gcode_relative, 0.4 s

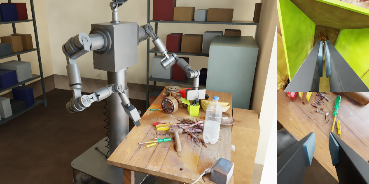R 263 -148 139, 24 33 -91, 82 -57 0, 25. L 446 466 68, 0 1 -100, -75 -66 -1, 3. Base. Camera 995 -1389 879, -47 81 -34, 86 50 0

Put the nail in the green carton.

T1 G91 G1 X0.0 Y0.0 Z0.0 A0.0 B0.0 C0.0 S26.1
T2 G91 G1 X-0.4 Y0.1 Z-6.2 A0.0 B0.0 C0.0 S0.0
